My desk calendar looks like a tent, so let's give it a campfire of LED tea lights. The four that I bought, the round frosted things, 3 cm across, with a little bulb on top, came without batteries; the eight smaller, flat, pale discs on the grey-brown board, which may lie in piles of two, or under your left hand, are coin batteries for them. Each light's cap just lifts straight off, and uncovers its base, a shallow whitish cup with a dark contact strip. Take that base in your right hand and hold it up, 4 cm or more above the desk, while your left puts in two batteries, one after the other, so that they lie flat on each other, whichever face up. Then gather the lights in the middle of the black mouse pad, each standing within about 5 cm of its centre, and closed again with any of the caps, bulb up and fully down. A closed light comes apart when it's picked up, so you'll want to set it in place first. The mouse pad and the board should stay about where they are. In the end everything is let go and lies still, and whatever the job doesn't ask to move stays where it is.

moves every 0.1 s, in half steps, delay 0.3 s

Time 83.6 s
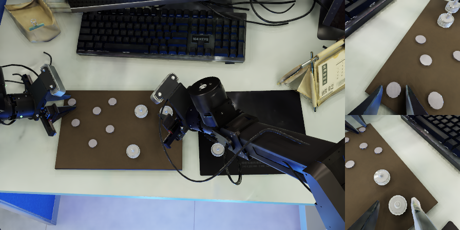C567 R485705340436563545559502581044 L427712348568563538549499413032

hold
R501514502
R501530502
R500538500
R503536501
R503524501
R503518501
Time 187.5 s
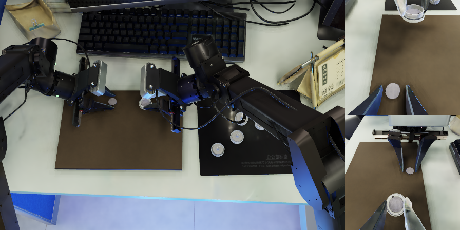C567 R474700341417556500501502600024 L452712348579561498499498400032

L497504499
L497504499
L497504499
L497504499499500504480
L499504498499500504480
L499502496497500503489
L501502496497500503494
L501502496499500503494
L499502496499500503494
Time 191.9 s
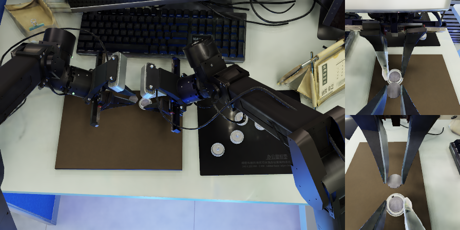C567 R474700341417556500501502600024 L468693341582557498499498400019

L519500500
L522500501
L513502502
L509508501
L511510501
L513512500
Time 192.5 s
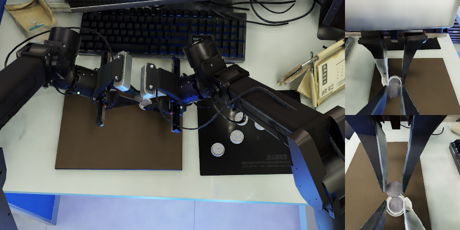C567 R474700341417556500501502600024 L471693341582557498499498400019

L513514500
L507512502
L501510502
L497512503
L497512503
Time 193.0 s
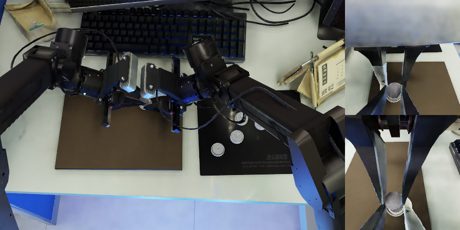C567 R474700341417556500501502600024 L474693341583556498499498400019

L497510503
L496510501
L498510501
L500506500
L500504500
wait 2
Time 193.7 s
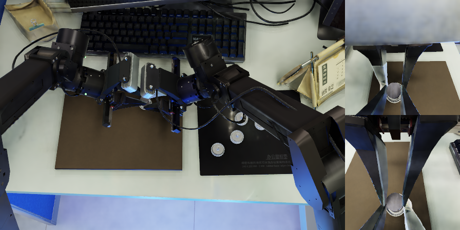C567 R474700341417556500501502600024 L474694341582557498499498400019

L500502500500500500515
L500500500500500500515
L500500500500500500509
hold
hold
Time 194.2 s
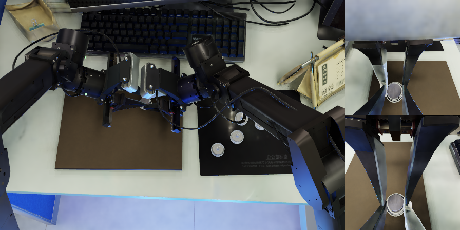C567 R474700341417556500501502600024 L474695341582557498499498400032

hold
L485494501
L471488501
R518500496500508500490 L464488481501496502500
R537502490500516500490 L467490458501492502500
R552498491502524499490 L467492446501488504500
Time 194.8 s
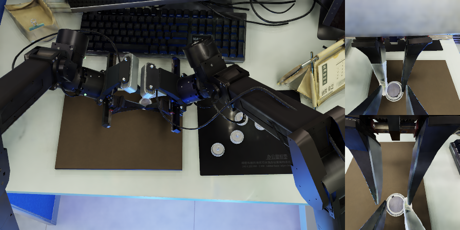C567 R474700341417556500501502600024 L472694341582558498500497400032

R556492496504528499490 L462494445504486505500
R558492495504528499490 L456496445503484508500
R537494502502520499490 L473496469503490503500
R542494500502522499490 L478502474501490504500
R558498491502528499490 L476510466501488504500
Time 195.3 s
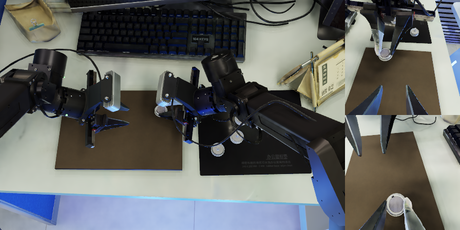C567 R485701337418557510515504599024 L464694329580560504508497400032

R557496493502528499490 L477508470501490504500
R558496497504530499490 L488502489503494501500
R564498491504532499490 L496498499
R558498495502528499490
R558496497502530499490
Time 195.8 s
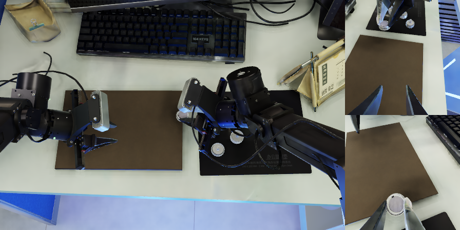C567 R497702333422558524532504595024 L458695321577563510515497401032

R568498490501532497490
R559498493501528497490
R559500495501530497490
R568500490501534497490
R561500492501528497490
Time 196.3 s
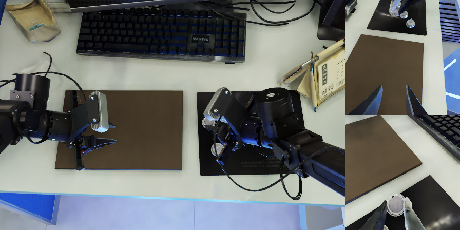C567 R513702329431560542554504584024 L458695321577563511516498401032

R561502494504528499490
R568508490503532497490
R559506493501530497490
R549516496501528497490
R543524496502526499490
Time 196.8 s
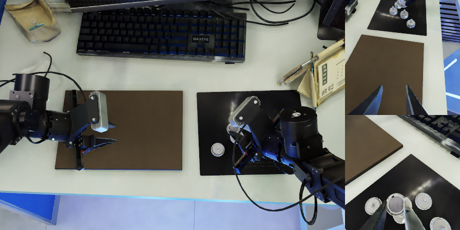C567 R527704325443561555571503570024 L458695321577563512516498401032

R541526497502524499490
R532518502504520499490
R520510504504514499490
R513512506502512499490
R508516506502510499490
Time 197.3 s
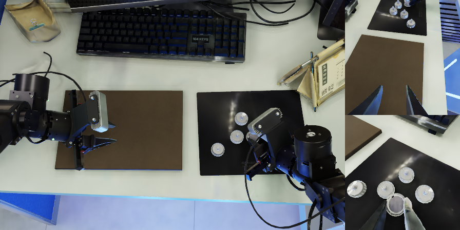C567 R536709322454562564582503557024 L458695321577563512516498401032

R508518504501508497490
R508514504502508499490
R508512504502508499490
R506514504502508499490
R506514504504508499490
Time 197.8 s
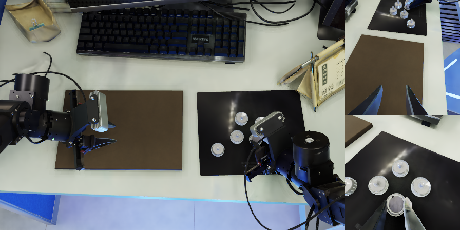C567 R538712322457562566585502553024 L458695321577563512516498401032

R506508504504508499490
R505502503501506497490
R506502500
R506504500
R506504500
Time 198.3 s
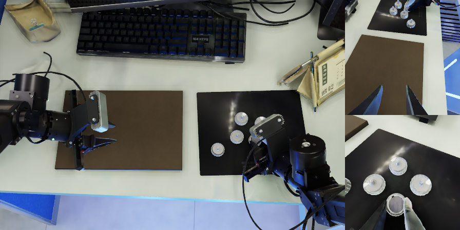C567 R538715323459561568586502550024 L458695321577563512516498401032

R506502500
R506502500
R504502501
R504502499
R504502499
hold
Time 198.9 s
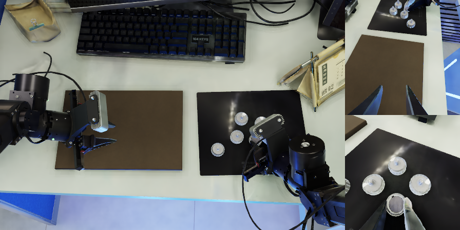C567 R538715323460561568587502550024 L458695321577563512516498401032

hold
hold
R502502499500500500517
R500502500500500500517
R500502500500500500512
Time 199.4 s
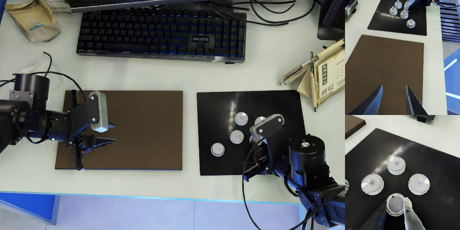C567 R538715323461561568587501549024 L458695321577563512516498401032

hold
hold
hold
hold
R498484501
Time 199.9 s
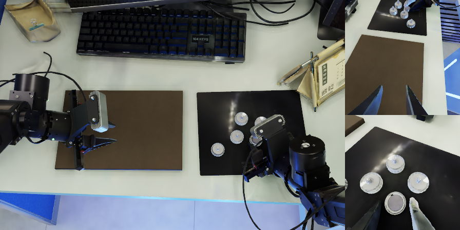C567 R539715323461562568587501549039 L458695321577563512516498401032

R498470501
R491462499
R484466495
R460474488498498501505
R440480484498500501505
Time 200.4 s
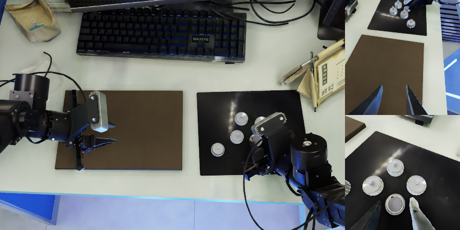C567 R538711323461561569587501549040 L458695321577563512516498401032

R449486488
R459490491
R459494493
R459496493
R467496496
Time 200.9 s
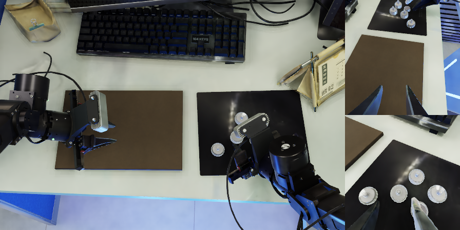C567 R528707320460562567587501550044 L458695321577563512516498401032

R474494498
R483492499
R485494501
R485496501
R483496499
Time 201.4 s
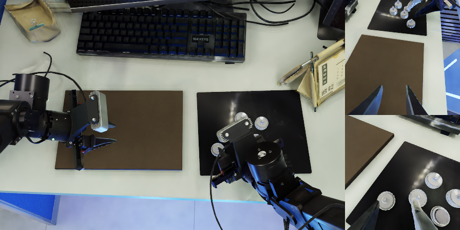C567 R520707318461563567587501549044 L458695321577563512516498401032

R483494499
R483494499
R485494501
R491494503
R495494504
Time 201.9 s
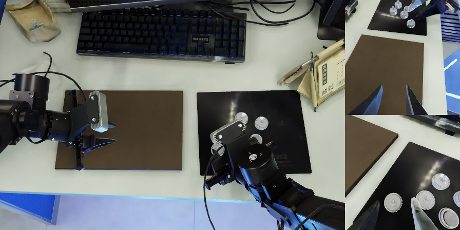C567 R517708317461563567587501549044 L458695321577563512516498401032

R496492506
R495492504
R495492504
R497494503
R499496503
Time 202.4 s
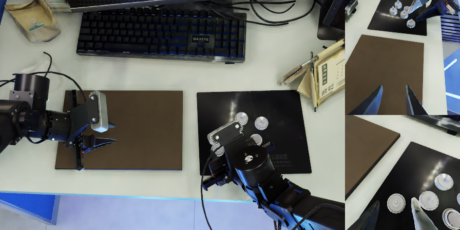C567 R516708317461563567587501549044 L458695321577563512516498401032

hold
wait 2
R498514501
R498530501
R500536500
R500530500
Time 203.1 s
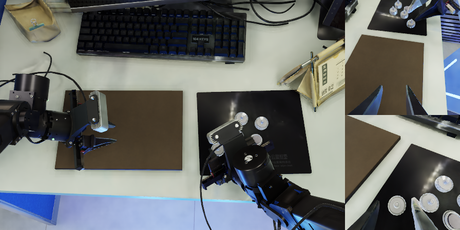C567 R515707317461562568587501549044 L458695321577563512516498401032

R498520501
R500516500
R502508499500500500476
R501506497500500500476
R501504497500500500486
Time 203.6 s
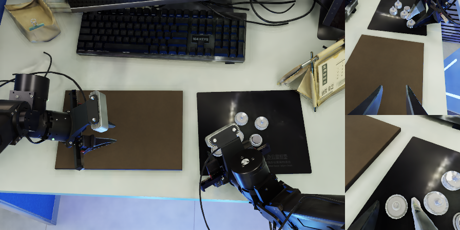C567 R515714317461562568587501549044 L458695321577563512516498401032

R503504497500500500491
R503504497499500498491
R501504497499500498491
R501496497
R501488497
